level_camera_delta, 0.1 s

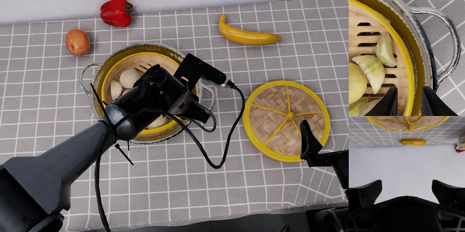R 314 616 206, -16 19 97, -99 -5 -15, 100. L 19 664 270, 17 94 28, 83 2 -56, 19. Camera 800, 0 94 34, 100 0 0

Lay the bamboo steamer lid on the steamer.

L499497499501500499499
